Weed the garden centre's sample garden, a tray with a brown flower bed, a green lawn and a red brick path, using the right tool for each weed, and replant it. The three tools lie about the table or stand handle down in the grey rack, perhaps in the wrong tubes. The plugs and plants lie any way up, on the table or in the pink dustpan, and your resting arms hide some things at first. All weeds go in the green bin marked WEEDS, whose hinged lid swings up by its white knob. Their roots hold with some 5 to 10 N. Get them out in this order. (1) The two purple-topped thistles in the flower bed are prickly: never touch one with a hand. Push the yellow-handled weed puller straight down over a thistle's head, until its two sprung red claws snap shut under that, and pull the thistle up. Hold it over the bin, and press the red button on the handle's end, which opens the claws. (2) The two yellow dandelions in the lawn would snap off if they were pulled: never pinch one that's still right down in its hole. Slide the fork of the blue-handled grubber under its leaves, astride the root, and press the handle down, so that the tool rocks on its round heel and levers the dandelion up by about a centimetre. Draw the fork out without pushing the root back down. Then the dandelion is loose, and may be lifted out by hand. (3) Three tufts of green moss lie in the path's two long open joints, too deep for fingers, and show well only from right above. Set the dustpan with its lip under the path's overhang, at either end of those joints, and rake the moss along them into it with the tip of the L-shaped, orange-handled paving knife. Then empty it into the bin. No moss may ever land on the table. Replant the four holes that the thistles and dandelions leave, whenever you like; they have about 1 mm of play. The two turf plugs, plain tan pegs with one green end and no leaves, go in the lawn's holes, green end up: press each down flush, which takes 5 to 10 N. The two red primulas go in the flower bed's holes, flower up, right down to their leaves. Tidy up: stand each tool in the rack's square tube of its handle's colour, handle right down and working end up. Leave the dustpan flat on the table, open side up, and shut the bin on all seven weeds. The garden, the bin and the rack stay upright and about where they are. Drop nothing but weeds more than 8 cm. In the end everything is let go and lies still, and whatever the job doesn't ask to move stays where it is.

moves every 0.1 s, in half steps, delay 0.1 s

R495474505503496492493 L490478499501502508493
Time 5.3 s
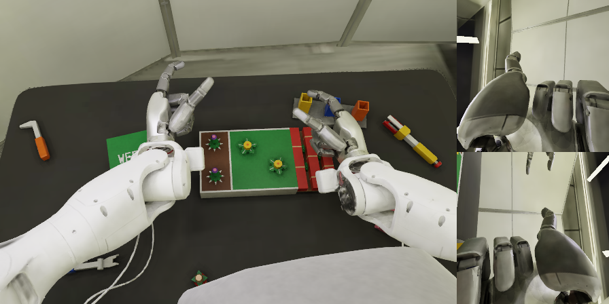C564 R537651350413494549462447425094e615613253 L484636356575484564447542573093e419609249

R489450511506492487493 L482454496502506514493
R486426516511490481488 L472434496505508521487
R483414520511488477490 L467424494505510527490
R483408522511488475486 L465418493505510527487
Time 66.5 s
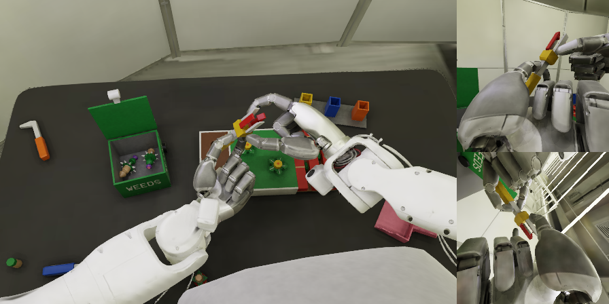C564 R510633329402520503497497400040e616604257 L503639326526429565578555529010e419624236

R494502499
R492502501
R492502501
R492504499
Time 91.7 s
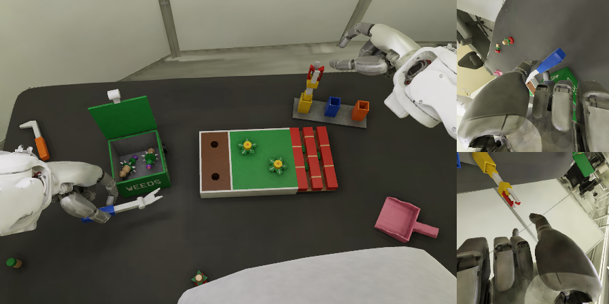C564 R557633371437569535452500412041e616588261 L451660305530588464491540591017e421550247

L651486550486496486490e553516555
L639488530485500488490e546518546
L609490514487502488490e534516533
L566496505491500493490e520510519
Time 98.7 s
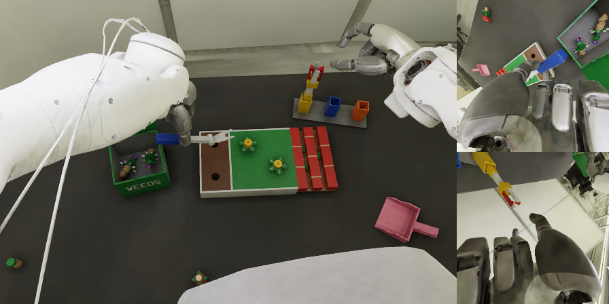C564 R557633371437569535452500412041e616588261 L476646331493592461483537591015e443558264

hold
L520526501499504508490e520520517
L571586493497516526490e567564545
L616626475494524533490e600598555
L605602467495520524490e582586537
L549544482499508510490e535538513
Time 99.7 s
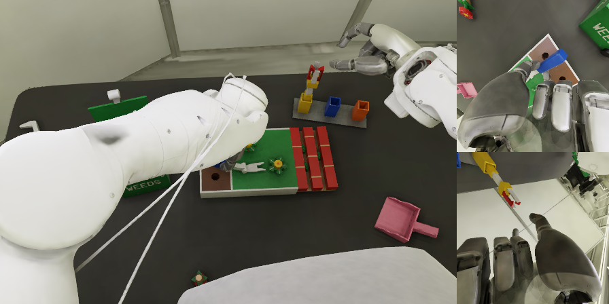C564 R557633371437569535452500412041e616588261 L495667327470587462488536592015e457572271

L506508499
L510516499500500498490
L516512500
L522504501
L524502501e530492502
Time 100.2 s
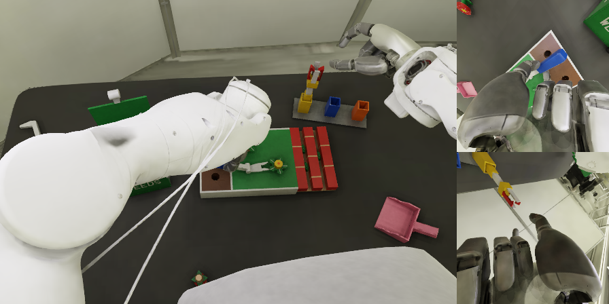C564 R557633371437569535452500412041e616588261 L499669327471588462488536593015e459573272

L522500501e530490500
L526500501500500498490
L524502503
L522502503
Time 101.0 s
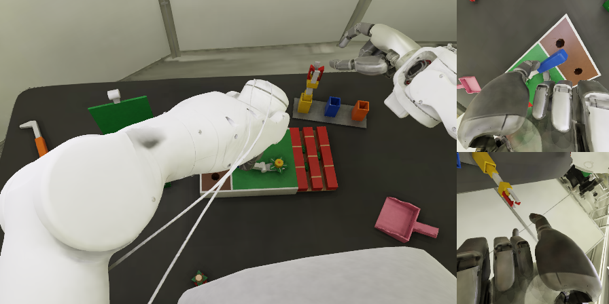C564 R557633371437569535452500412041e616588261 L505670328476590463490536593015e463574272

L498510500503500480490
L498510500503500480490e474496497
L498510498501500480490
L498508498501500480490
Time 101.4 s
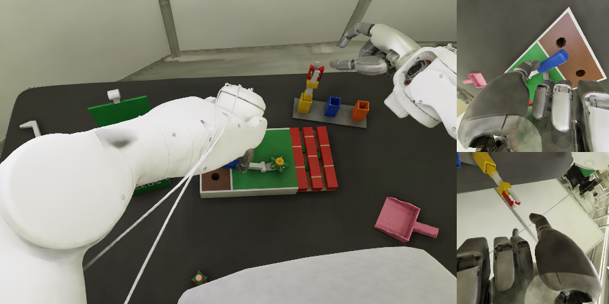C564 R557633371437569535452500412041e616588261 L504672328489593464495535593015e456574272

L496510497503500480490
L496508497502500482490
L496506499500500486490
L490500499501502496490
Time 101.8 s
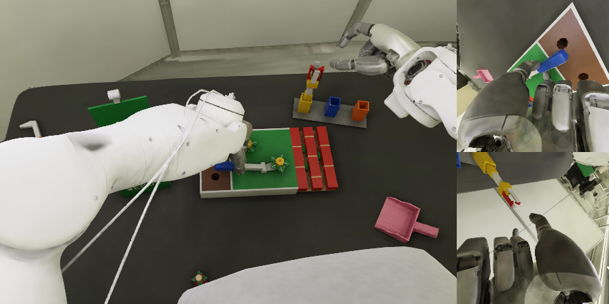C564 R557633371437569535452500412041e616588261 L503674328501594465499535594015e451574271

L482494498499502506490
L480494499499500510490
L480494497499500510490
L476496497499500506490
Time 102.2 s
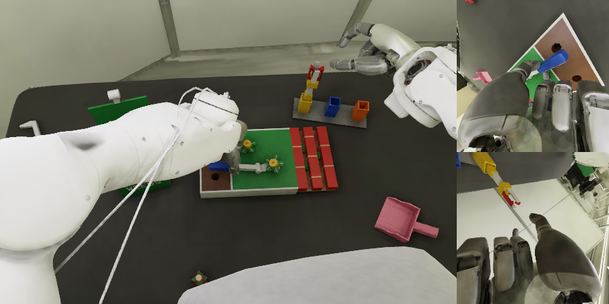C564 R557633371437569535452500412041e616588261 L499672327495593465498535594015e450573270

L474498499
L476500499500500502490
L474490497
L470480496
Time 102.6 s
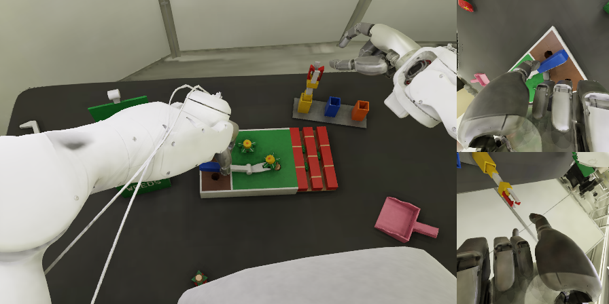C564 R557633371437569535452500412041e616588261 L494672326494593464497536593015e447570269

L480454499
L492430499
L498436502
L498452502
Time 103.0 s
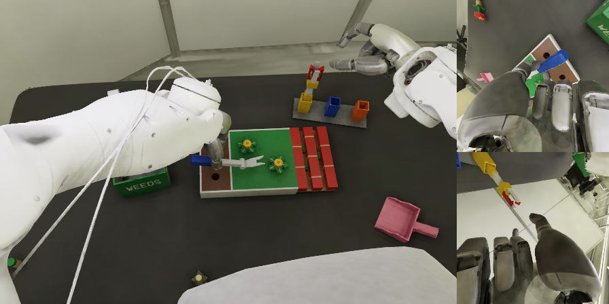C564 R557633371437569535452500412041e616588261 L491660326494593465497535593015e443564267

L500476500
L500494502
hold
hold
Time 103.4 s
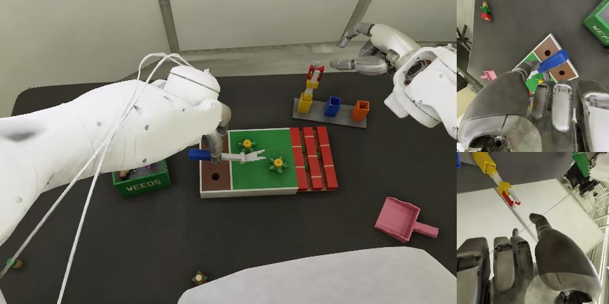C564 R557633371437569535452500412041e616588261 L491657326494593465497535594015e441564266

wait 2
L513504492497498490490e490508499
L548512474489494462490e466534498
L578506462481488431490e437564490
L577484466479480411490e417584475
L552452487484470403490e407592458
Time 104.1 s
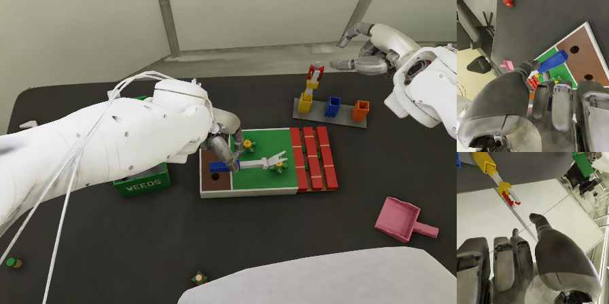C564 R557633371437569535452500412041e616588261 L507655319548576456510545589015e428576261

L508428513492462406490e409586444
L466426532502462422490e421570437
L445438533506466442490e441550442
L455462522504478466490e466528463
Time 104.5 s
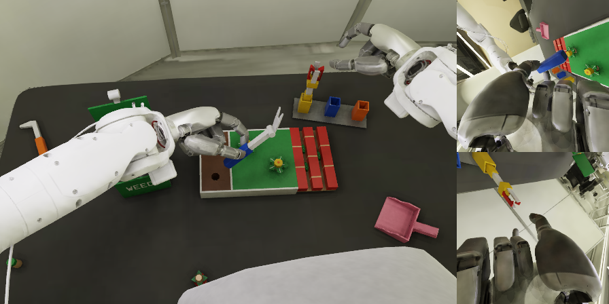C564 R557633371437569535452500412041e616588261 L502642324587541472510539591015e416588253

L481486508502492488490e488510486
hold
hold
hold
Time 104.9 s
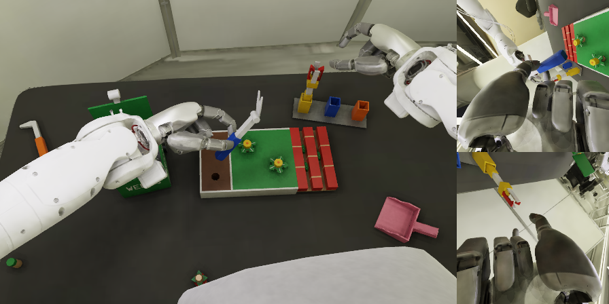C564 R557633371437569535452500412041e617588260 L500640325590537476509538592015e412591249

hold
R478506481493492505500e502502498
R423516429477472525500e507512493
R372508372464450546500e514522486
R362482339460440557500e516524482
R387456346464446556500e516520482
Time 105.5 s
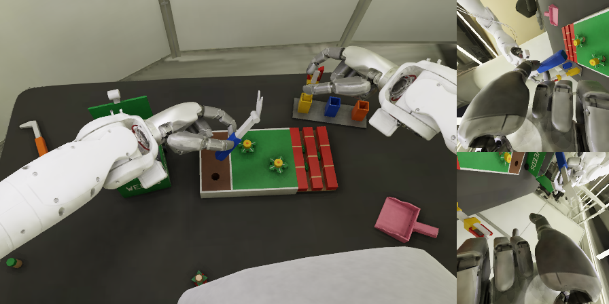C564 R533633346413549495488469406041e618591259 L500640325590537476509538592015e412591249

R437458399477464539500e510514487
R481482461492486515500e505506495
R497498494
hold
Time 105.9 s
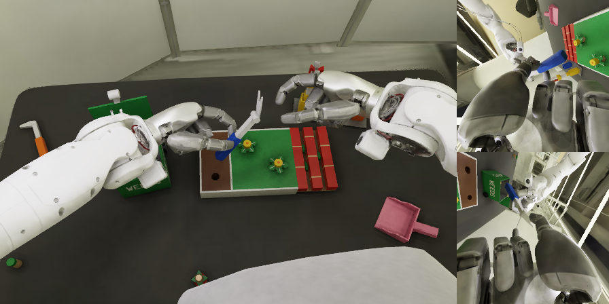C564 R524628333409533476509459409041e620593257 L500640325590537476509538592015e412591249

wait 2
R490506499500500500493
R478510495498500502493
R474510495
R476508495
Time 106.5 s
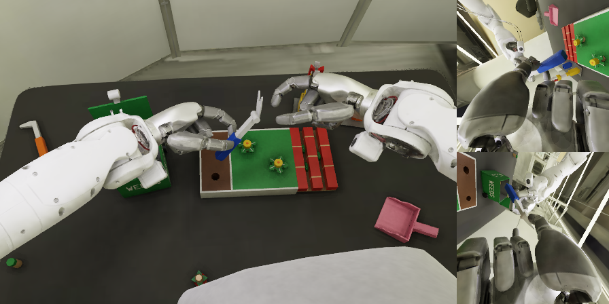C564 R520630333408532476509459409037e618594258 L500640325590537476509538592015e412591249

R486506496
R488506498498498500494
R484506498498498500494
R483506494
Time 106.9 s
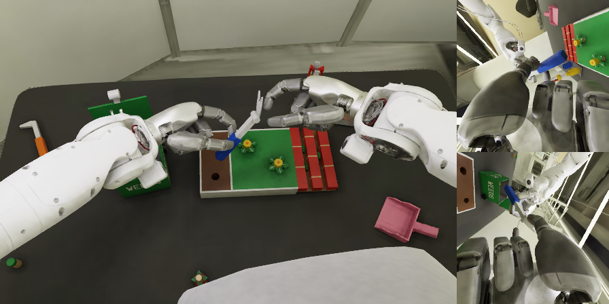C564 R517631332409532475510458410030e617595259 L500640325590537476509538592015e412591249

R484508496
R486506496
R486506496
R488506498
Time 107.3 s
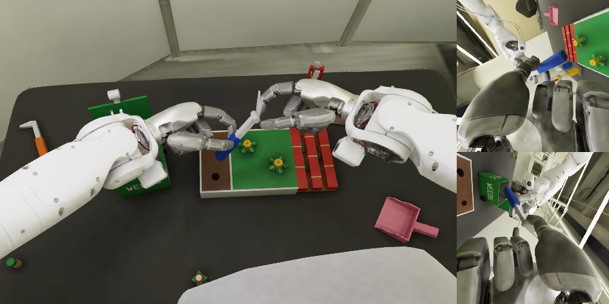C564 R514632331408532475510458410030e616595260 L500640325590537476509538592015e412591249

R490504497
R490504497
R492504497
R492504497
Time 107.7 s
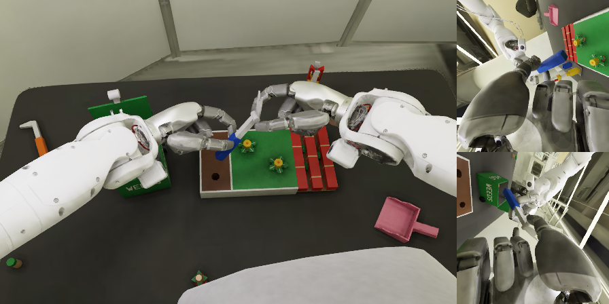C564 R512633331408532475510458410030e614596261 L500640325590537476509538592015e412591249

R492504499
R494504499
R494504497
R492504497
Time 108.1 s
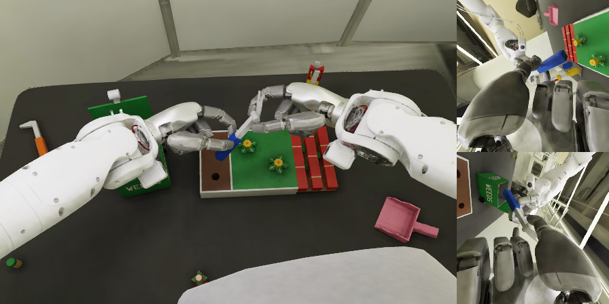C564 R511633331408532475510458410030e614596261 L500640325590537476509538592015e412591249

R492502497
R494502497
R494504499
R492504499
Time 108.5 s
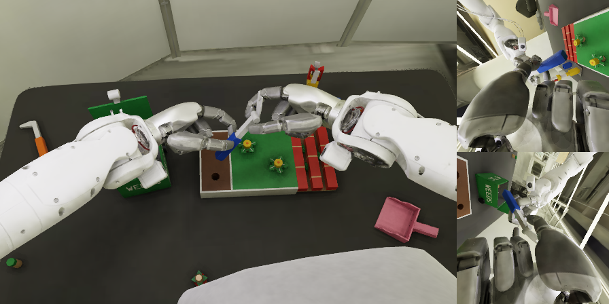C564 R510634330409532475510458410030e613597261 L500640325590537476509538592015e412591249

R492504497
R496502497
R498502500500500500471
R500502500500500500471
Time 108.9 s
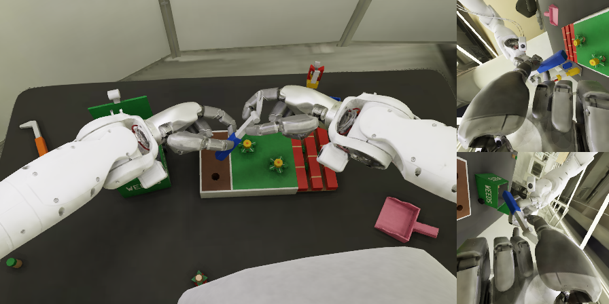C564 R508634330409532475510458410009e613597262 L500640325590537476509538592015e412591249

R500500500500500500494
R500500500500500500494
R502500500500500500494
R502500500
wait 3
L500500500500500500523
L500500500500500500523
L500500500500500500517
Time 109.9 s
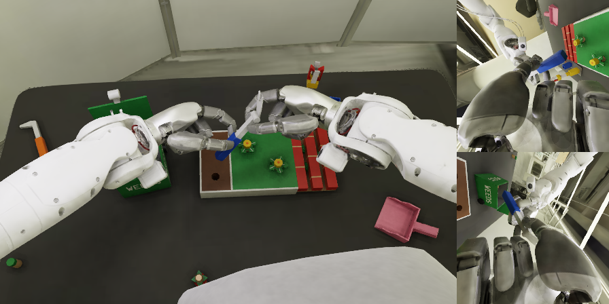C564 R509634330408532475510458410009e613597262 L500640325590536476509538592030e412591249

hold
hold
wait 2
L489496505
L477492507
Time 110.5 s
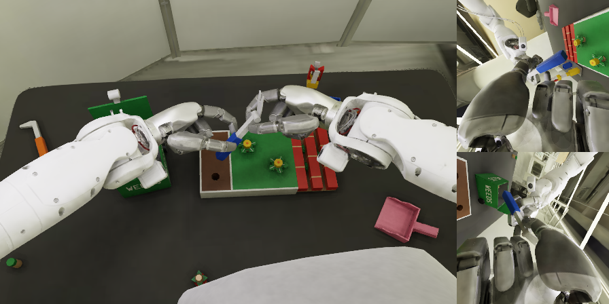C564 R509634330408532475510458410009e613597262 L499640325590537476509538592032e412590249

L475488507
L477488507
L485492504
L490468503
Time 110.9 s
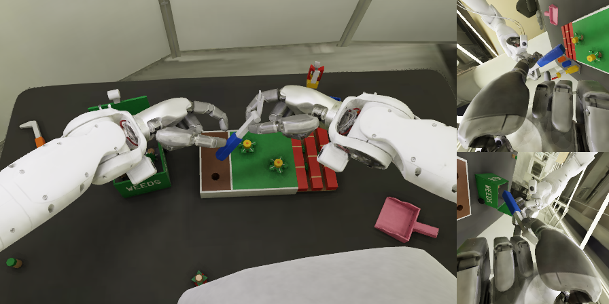C564 R509634330408532475510458410009e613597262 L494637327590537476509538592032e410588247

L488440502
L492442503
L498456502
L500478500
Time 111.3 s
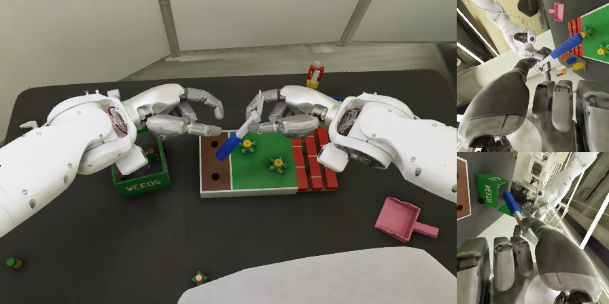C564 R509634330408532475510458410009e613597262 L493627327590536476509538592032e409586246

L498494500
hold
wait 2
R526504518505502495494e504494499
R597512563515506480494e517476492
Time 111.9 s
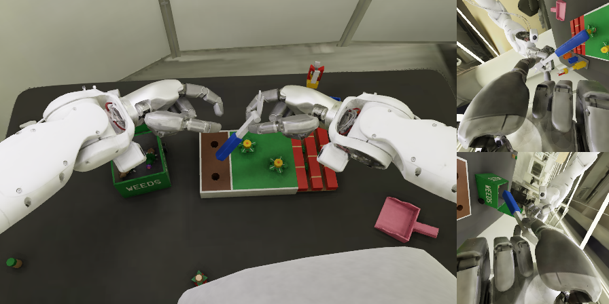C564 R511635331409534476509459409009e614595261 L493626327590536476509538592032e408585245

R678512604523510465494e530458484
R728502611524514457494e535452478
R723490586517516460494e533456476
R653488546507512475494e522472483
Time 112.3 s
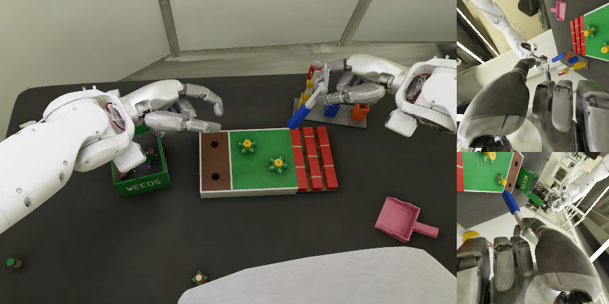C564 R555636352422562491490474404009e619589258 L493626327590536476509538592032e408585245

R559492514501504492494e509490493
R510498501
hold
hold
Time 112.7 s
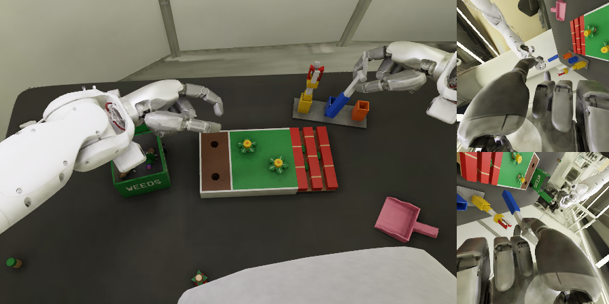C564 R563635354424565493487475404009e620586258 L493626327590536476509538592032e408585245

hold
R503526525506506487494e484502514
R514578576518514458494e448508544
R518596607530518439494e417514562
R505562581526510453494e429512547
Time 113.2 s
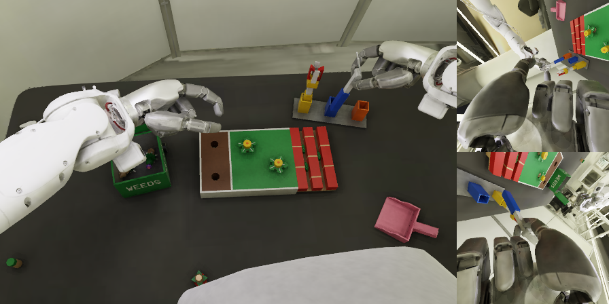C564 R567648369445583509474493404009e614587263 L493626327590536476509538592032e408585245

R498518534511502481494e469506520
R497502506
hold
hold
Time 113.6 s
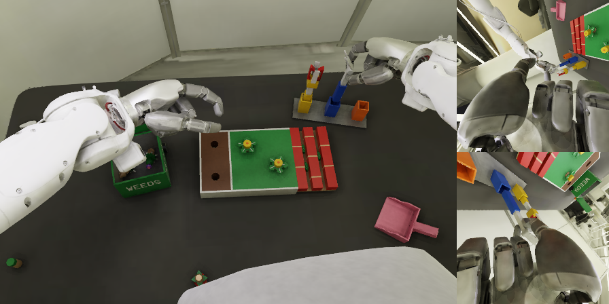C564 R566650373452587514473500404009e607588267 L493626327590536476509538592032e408585245

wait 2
R502504500
R502506500502502500494
R500508500
R500508500
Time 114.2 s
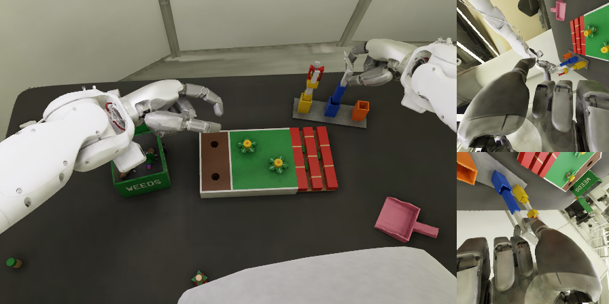C564 R567651373452587515472500404009e607589267 L493626327590536476509538592032e408585245

hold
R500504500
R500506500
R500508500
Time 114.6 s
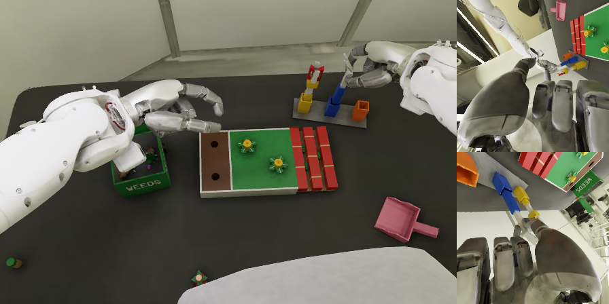C564 R567653373452587515471500404009e607590267 L493626327590536476509538592032e408585245

R498508500
R498504500
R500504500
R500506500
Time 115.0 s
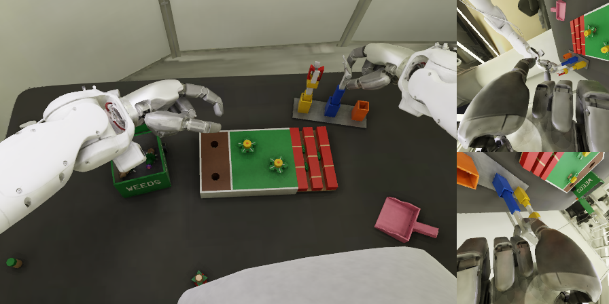C564 R567654373452586515471501404009e607590267 L493626327590536476509538592032e408585245

R500508500
R500508500
R500504500
hold
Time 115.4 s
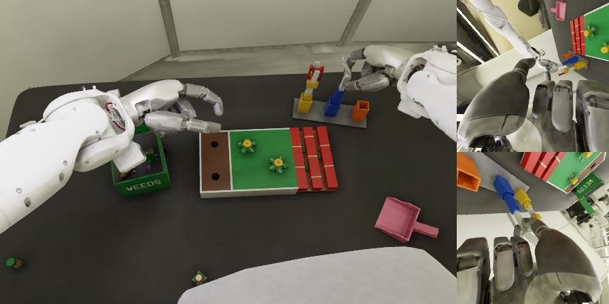C564 R567655373452586515472500404009e606591267 L493626327590536476509538592032e408585245

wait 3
R500512500
R500524502
R498520500
R498520500502502500494
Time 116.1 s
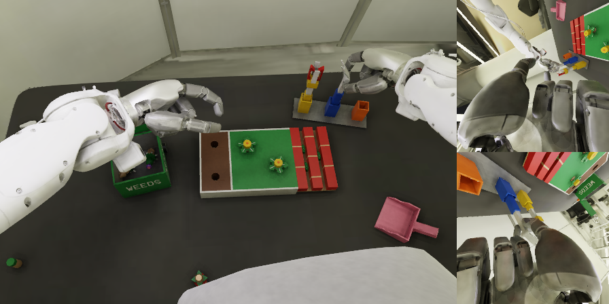C564 R567659373452586515471501404009e605593268 L493626327590536476509538592032e408585245

R500526500
R500518500
R498514500
R500516500
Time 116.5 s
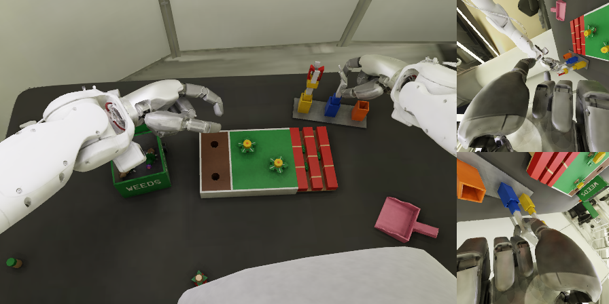C564 R567662373452586516471502404009e604595268 L493626327590536476509538592032e408585245

R500510500500500500524
R498502500500500500524
R500500500500500500516
hold
